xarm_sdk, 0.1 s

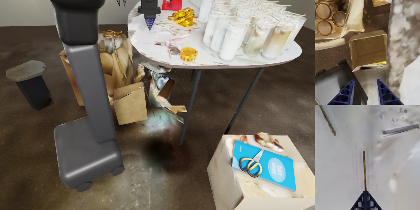R 333 32 39, 4 8 -100, 91 -42 0, 1. L 310 415 77, 6 12 -99, 90 -43 0, 30. Camera -124 -853 387, 38 62 -69, 87 -48 5
right.set_servo_cartesian([333.2, 32.1, 39.0, 179.8, -5.0, 65.4])
right.set_gripper_position(8)
left.set_servo_cartesian([310.3, 415.4, 77.2, 180.0, -7.9, 64.8])
left.set_gripper_position(247)

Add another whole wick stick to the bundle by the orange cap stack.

right.set_servo_cartesian([333.2, 32.5, 41.0, 179.7, -5.2, 65.4])
right.set_gripper_position(0)
left.set_servo_cartesian([310.3, 415.4, 77.2, 180.0, -8.0, 65.0])
left.set_gripper_position(244)
